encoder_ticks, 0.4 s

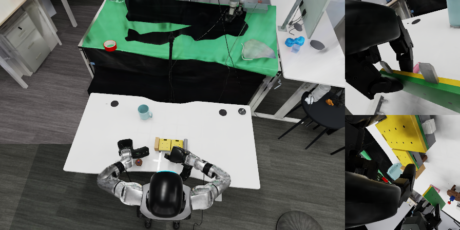R joints -38 -48 68 -4 -69 -7 -11, 272 -35 84, 40 -1 -92, 1 100 0, 89, tips -15 31 131, -16 135 130, -48 45 63. L joints -27 58 -56 -6 9 54 5, 291 244 72, -10 9 -99, -99 -4 9, 14, tips 6 -80 128, 8 -97 128, -40 -46 63. Camera -133 -16 1255, 51 1 -86, 5 -100 2
1612,1504,2821,2003,1265,1968,1928,89,-15,31,131,-16,135,130,-48,45,63,1736,2707,1409,1980,2154,2665,2107,14,6,-80,128,8,-97,128,-40,-46,63

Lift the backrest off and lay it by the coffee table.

1611,1505,2821,2003,1265,1969,1929,95,-15,32,131,-16,134,130,-48,45,63,1778,2687,1402,2011,2189,2668,2187,0,6,-80,128,8,-97,128,-40,-46,63
